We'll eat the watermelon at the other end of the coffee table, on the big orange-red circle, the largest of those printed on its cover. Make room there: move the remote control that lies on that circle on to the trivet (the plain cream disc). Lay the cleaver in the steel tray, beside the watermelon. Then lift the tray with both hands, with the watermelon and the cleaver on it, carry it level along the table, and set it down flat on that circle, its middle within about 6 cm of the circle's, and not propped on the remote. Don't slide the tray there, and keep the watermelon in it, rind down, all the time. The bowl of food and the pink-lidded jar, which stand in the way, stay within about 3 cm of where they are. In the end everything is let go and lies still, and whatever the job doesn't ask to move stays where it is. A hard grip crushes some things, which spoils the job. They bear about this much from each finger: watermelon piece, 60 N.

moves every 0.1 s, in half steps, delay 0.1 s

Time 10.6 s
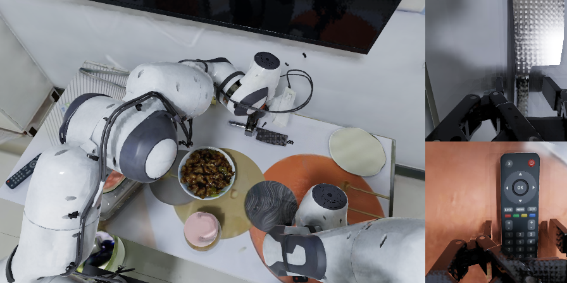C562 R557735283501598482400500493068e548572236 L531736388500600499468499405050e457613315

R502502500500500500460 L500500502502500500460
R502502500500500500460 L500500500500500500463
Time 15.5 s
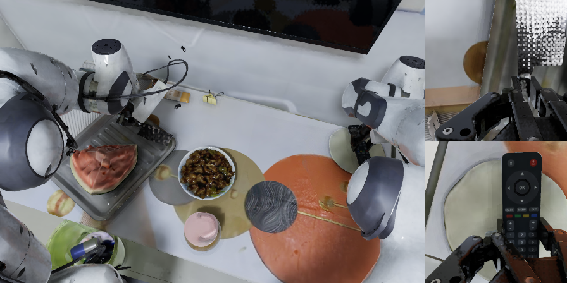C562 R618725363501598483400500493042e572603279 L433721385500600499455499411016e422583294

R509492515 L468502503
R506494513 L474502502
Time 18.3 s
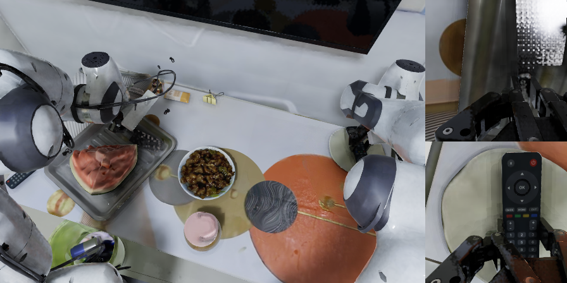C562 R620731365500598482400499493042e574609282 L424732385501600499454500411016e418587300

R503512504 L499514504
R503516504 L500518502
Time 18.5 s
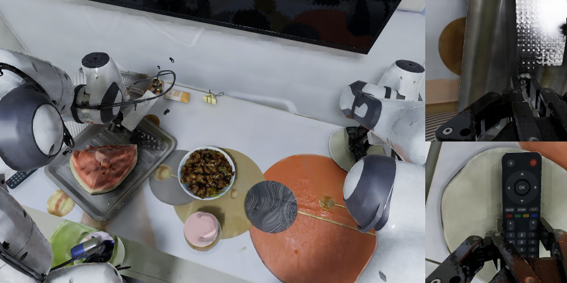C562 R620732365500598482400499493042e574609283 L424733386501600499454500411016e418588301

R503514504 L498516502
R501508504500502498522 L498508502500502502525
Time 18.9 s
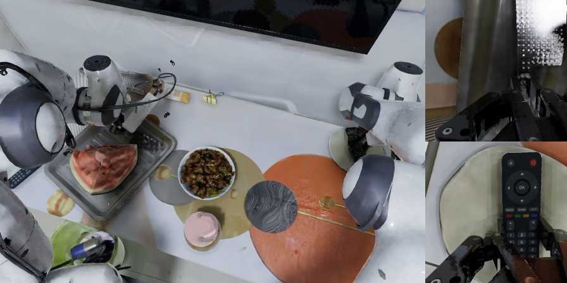C562 R620733366501598482400499494046e574610283 L424735386500600500453500412021e418589302

R502504502500500500515 L498502500500498500515
R502502502500500500506 L498502500500500500506
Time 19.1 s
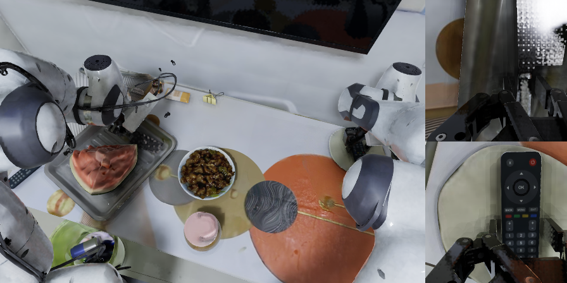C562 R620734366501598482400500494058e574610283 L424735386500600500453500412034e418589302

hold
hold
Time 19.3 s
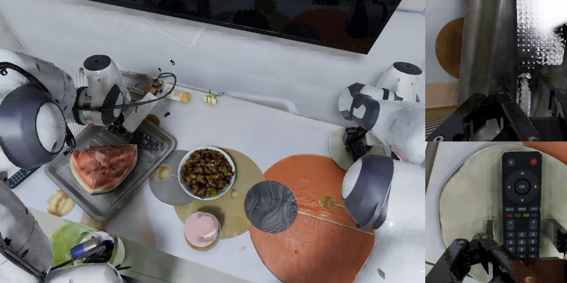C562 R620734366501598482400500494064e574610283 L424735386500600500453500412041e418589302

hold
hold
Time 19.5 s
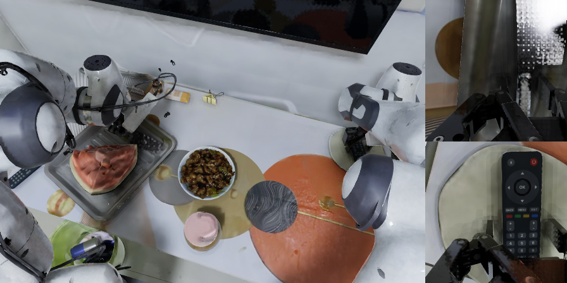C562 R620734366501598482400500494064e574610283 L424735386500600500453500412041e418589302

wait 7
R500480500 L500476500
R500460500 L500452500
R483438495500502502476 L491440495500504498500
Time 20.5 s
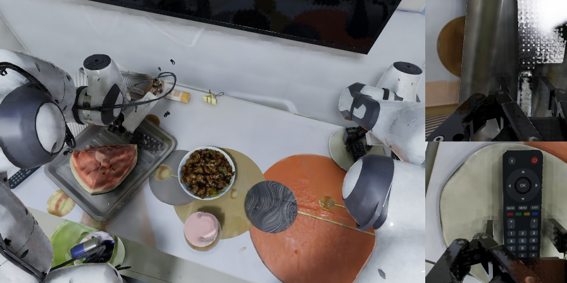C562 R620732366501599483400500494064e574609283 L424733386500600500453500412041e418588301

R464432490500504502476 L484448491499510496500
R443456486503506504479 L476474490501518492500
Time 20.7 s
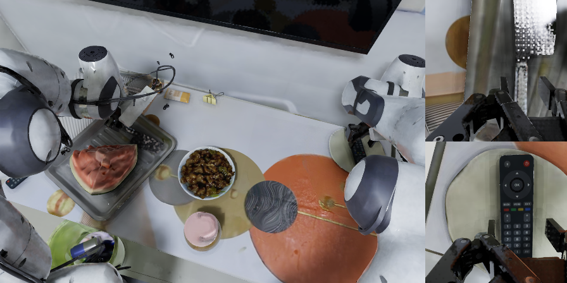C562 R620727366501599483400500494061e573607281 L423728386500600500452500412041e419585298

R434478483503508506489 L478486492501524492500
R432494483503508506500 L478494492502526489500
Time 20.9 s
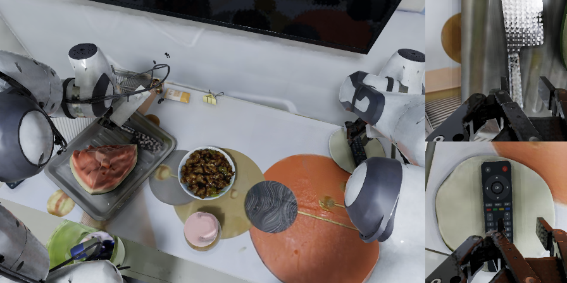C562 R612721365499599484400498497040e570601278 L420724386503600501445502417041e417584295

R434490485503508506500 L476494490502526489500
R431484486505508505500 L472494491502526489500
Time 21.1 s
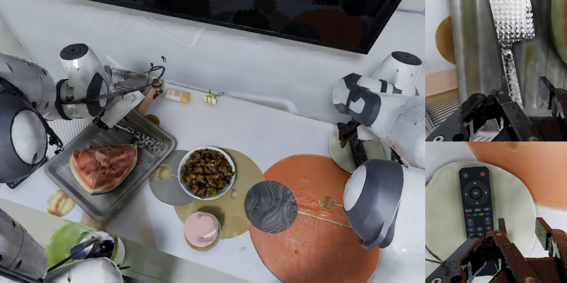C562 R607721364497599485400497499040e569598276 L418724385505600501439504421041e415583294

R433486485505508503500 L472492491500526490500
R434488483505508503500 L474492490500526490500
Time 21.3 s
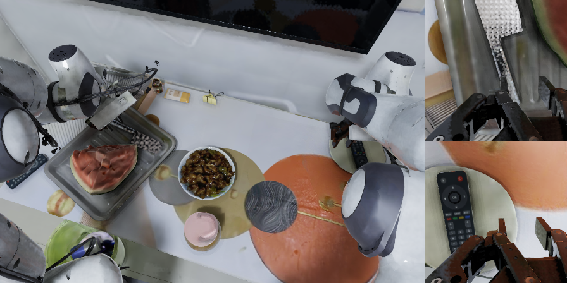C562 R598719362494599487400494503040e566594274 L414724384509600501430507429041e413583293

R433488485503508506500 L474492492500526490500
R434486485503508506500 L474494492502526489500
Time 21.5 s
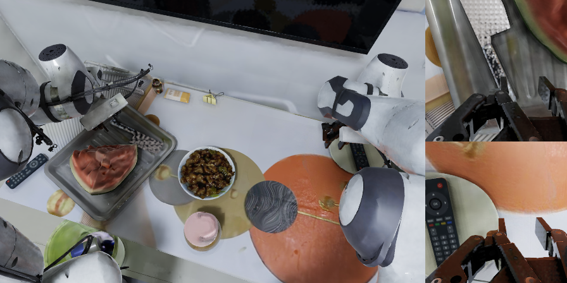C562 R591718361492599488400493506040e563592271 L411723383512599500423510436041e411583293

R436486485503508506500 L475496494502528489500
R433488485505508505500 L473496495502526489500
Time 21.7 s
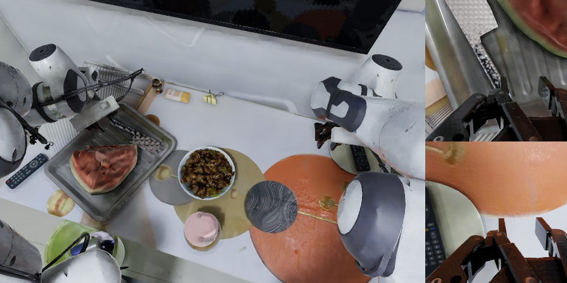C562 R585716360490599489401491509040e561589269 L408723383515599500418513445041e409583292

R433488485505508505500 L472496493500526490500
R434488485505508503500 L475494494500528490500
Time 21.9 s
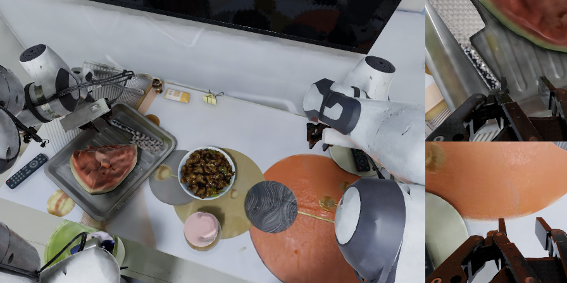C562 R577715359488599491401489511040e559587267 L404722382518598499413515453041e407584292

R434488485503510504500 L475494494500526490500
R434490483503510506500 L473494495502526489500
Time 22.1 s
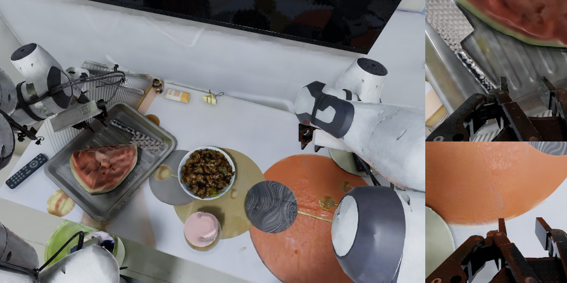C562 R571714358487599493402488514040e557585264 L401722381521598497409518462041e405584292

R434492485503508506500 L472494493502526489500
R434494485505508505500 L472494493502526489500
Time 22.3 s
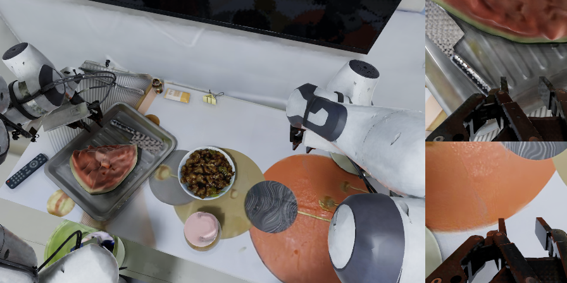C562 R565713357485599494402486517040e556583262 L399722381523597496407521469041e403585292

R433494485505508505500 L475494494502526489500
R432494483505508505500 L475496496500526488500
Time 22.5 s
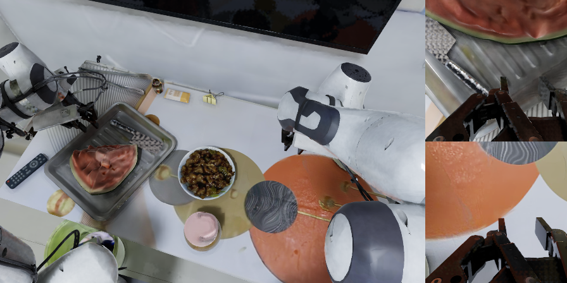C562 R557712355483598496403484520040e553581260 L395721380526596494405524481041e400586292

R434496485503508506500 L473494495500528488500
R433498485503508506500 L471494497502528489500
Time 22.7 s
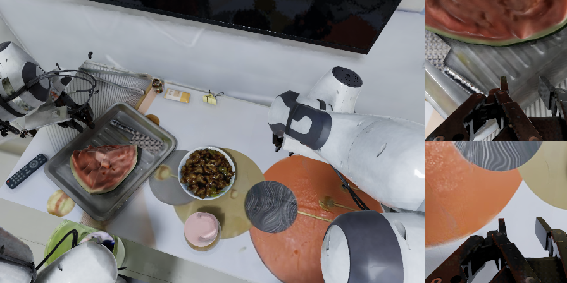C562 R550712354481598498404482522040e552580258 L392721379529595491405528490041e398587292

R434500485503508504500 L470494493503526491500
R434498485505510503500 L474494492501526492500
